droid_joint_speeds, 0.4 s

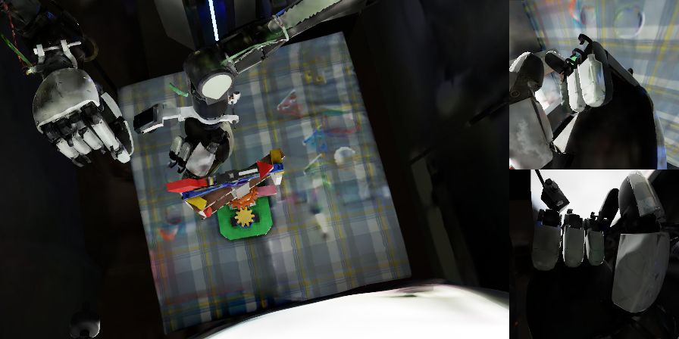R joints -41 -31 31 27 78 -74, 437 -197 289, 53 79 -31, -62 10 -78, 4, tips 40 88 68, 40 58 74, 22 77 8, 37 76 -6, 51 75 -20. L joints 7 -103 75 19 74 -148, 489 -129 136, 97 -15 -20, -20 6 -98, 4, tips 44 -83 64, 42 -51 66, 27 -70 9, 41 -69 -5, 55 -66 -17. Camera 666 -52 1104, -19 5 -98, 23 97 0

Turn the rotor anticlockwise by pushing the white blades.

[0.00, 0.00, 0.00, 0.00, 0.00, 0.00, 0.98, 0.000, 0.000, 0.000, 0.000, 0.000, 0.000, 0.000, 0.000, 0.000, 0.000, 0.000, 0.000, 0.000, 0.000, 0.000, 0.00, -0.09, 0.14, 0.02, 0.02, -0.13, 0.98, 0.000, 0.000, 0.000, 0.000, 0.000, 0.000, 0.000, 0.000, 0.000, 0.000, 0.000, 0.000, 0.000, 0.000, 0.000]
